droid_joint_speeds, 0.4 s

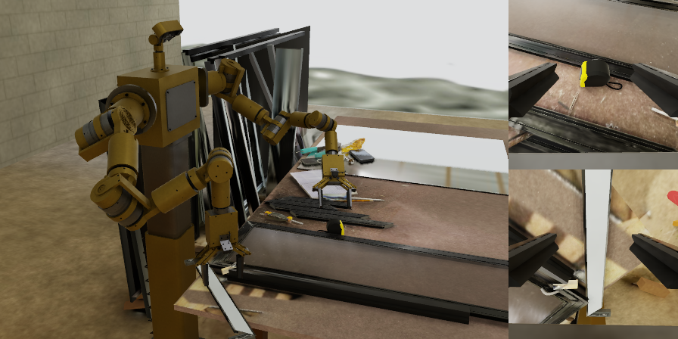R joints -62 28 89 -99 65 122 71, 424 -524 59, 0 0 -100, -73 -69 0, 91. L joints 24 84 -45 -43 -72 56 39, 638 29 88, 25 -73 -63, -95 -32 1, 91. Camera 943 -1675 864, -32 88 -34, 94 34 0

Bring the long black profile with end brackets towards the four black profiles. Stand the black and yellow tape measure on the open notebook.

[-0.17, -0.01, 0.00, 0.01, -0.02, -0.17, 0.01, 0.21, 0.01, 0.17, 0.01, 0.31, -0.02, -0.19, 0.14, 0.00]
